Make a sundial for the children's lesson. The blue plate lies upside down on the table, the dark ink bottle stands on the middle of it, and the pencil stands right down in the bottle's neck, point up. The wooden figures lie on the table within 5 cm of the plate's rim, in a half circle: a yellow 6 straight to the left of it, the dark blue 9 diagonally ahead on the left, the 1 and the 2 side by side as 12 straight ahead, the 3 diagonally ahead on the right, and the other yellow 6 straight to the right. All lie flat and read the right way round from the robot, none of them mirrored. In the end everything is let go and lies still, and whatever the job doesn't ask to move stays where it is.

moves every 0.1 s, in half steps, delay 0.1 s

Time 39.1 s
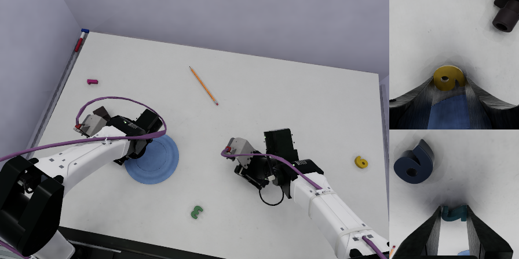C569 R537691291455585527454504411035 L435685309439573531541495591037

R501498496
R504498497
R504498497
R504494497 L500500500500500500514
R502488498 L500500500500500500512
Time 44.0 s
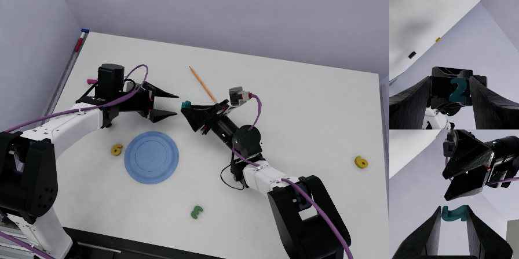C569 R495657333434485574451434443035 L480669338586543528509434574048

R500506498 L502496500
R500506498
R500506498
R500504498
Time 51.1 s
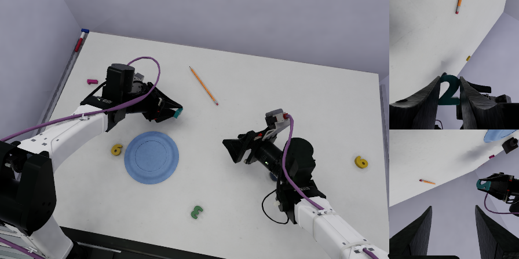C569 R527664312444528578421455458060 L482670337574557536537421549023

R582542460482512459500 L485506507531508535490
R586544459482512457500 L481508508531508537490
R578544463483512463500 L483510505529508535490
R586546457482512461500 L480516504527508538490
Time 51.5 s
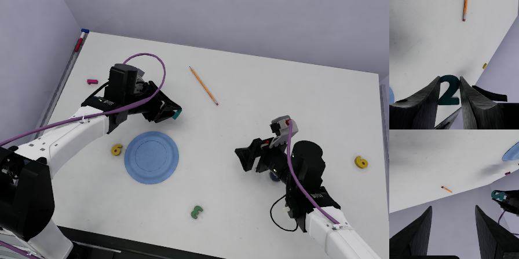C569 R536668307454542578412468465060 L481670337566562541550422537023

R587546455482512457500 L478522500528508539490
R580540458485510462500 L476524501523508536490
R583538456484512458500 L475526499526508538490
R587538453482512459500 L474524501528508539490
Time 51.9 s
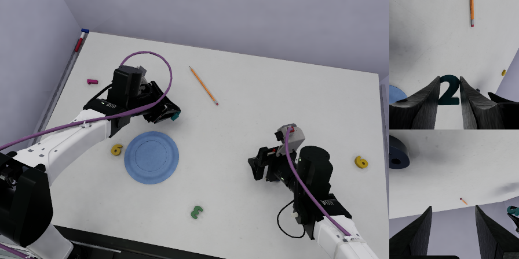C569 R546673301465555576406482470060 L480671337559566547563426526023

R580536458483512463500 L476522501525506536490
R574532462485510466500 L477518506530508539490
R567530467486510468500 L476514513536508542490
R550524474489508476500 L474516513542510547490
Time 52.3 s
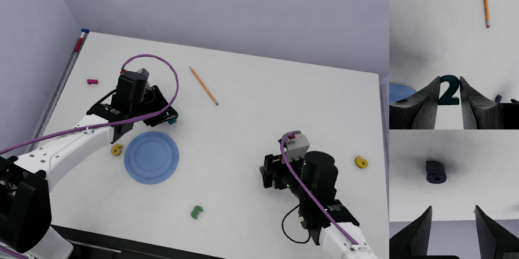C569 R555678296478564574403496474060 L478673335550570551574435516023

R538518485493506485500 L474518511542510549490
R527514491496506491500 L472514515544510551490
R521514494497506494500 L469512520546508550490
R518514497499506496500 L468510522546508550490
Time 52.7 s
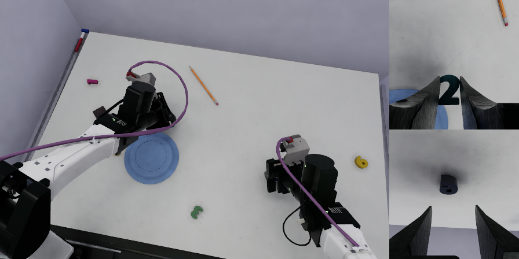C569 R558681293483568572403502475060 L477676333539570559587451501023

R516514501 L468508522546508550490
R515514503 L470504524548508550490
R514512508 L472502524548508550490
R514512510 L474498523543506545490
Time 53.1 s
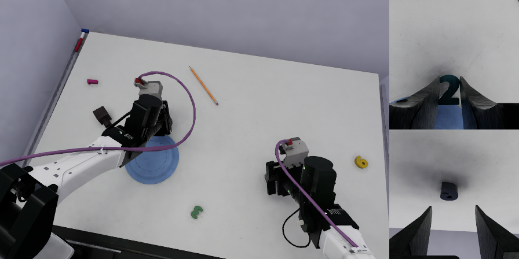C569 R558682292483569571403502475060 L475680332528566569595472488023

R514516508 L477494527540504537490
R514526508 L481500526530500527490
R514532508 L482508524522498518490
R514532508 L487514519515496513490
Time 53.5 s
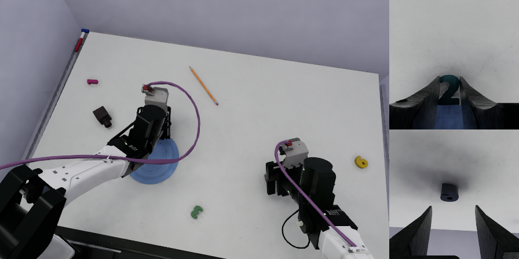C569 R558684292484568571403503475060 L474680333522559578598488481023

R514526510 L490524514508498511490
R512520512 L492534510504498509490
R512518512 L491544506500498510490
R512516510 L490548502498498511490
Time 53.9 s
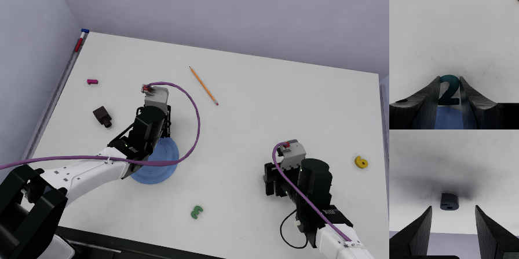C569 R558687292484568571403502475060 L474678334522554581598490481023

R512514508 L488546502498498511490
R512512508 L490542502498498509490
R513512506 L491538504498496509490
R513512504 L491536504498496509490
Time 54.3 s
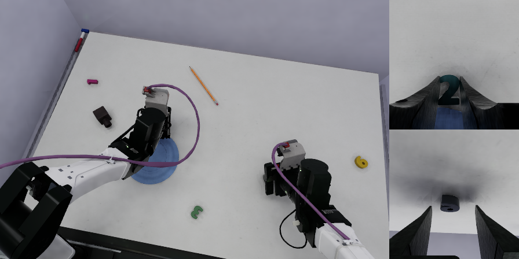C569 R558687293484568572403503475060 L474680334521554581598491480023

R513512504 L490536502498496509490
R513510504 L490534502498498509490
R511510504 L490532502498498509490
R511510504 L490534502498498509490
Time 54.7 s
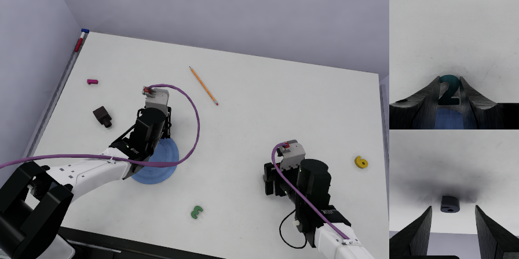C569 R559688293484568572403503476060 L474681334521554582598491481023

R509506504 L490532500498498509490
R507502503 L492520500499498506490
L496504501
L501496504
